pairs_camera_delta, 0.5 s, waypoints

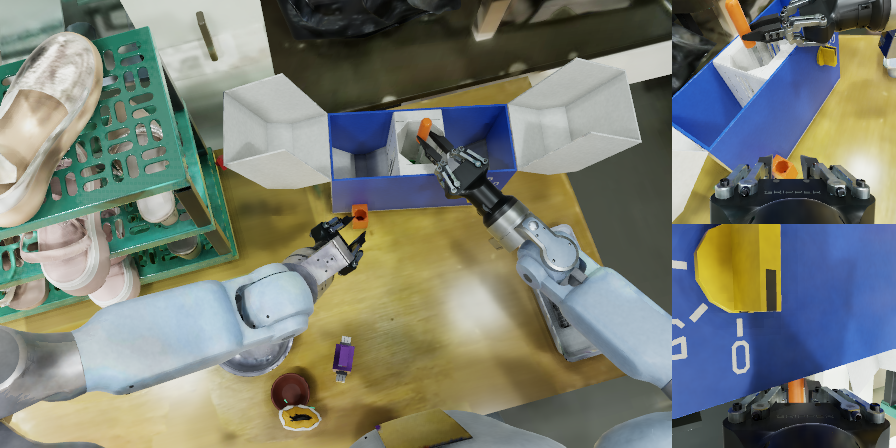R 155 -153 1025, -68 -72 14, -74 65 -19, 18. L 37 4 1028, 39 -34 85, 60 80 5, 31. Camera 1178, 0 -27 -96

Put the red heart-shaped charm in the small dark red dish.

R: position x=-1 y=-5 z=-16 rotation rx=+0.0 ry=-0.2 rz=-0.1 grip=-18 | L: position x=-55 y=+51 z=+21 rotation rx=-12.1 ry=-4.2 rz=-7.1 grip=-1
